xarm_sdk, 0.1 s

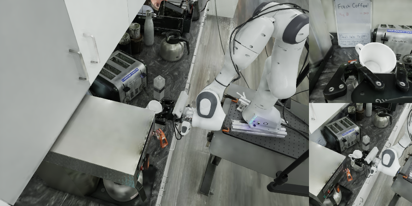R 511 363 159, 98 6 -19, 6 -100 -1, 70. Camera 229 953 989, 26 -59 -77, -91 -42 1
arm.set_servo_cartesian([511.3, 362.5, 158.8, -178.4, -79.1, 1.6])
arm.set_gripper_position(674)

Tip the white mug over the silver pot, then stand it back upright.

arm.set_servo_cartesian([510.7, 361.6, 157.8, -180.1, -79.0, 3.3])
arm.set_gripper_position(290)
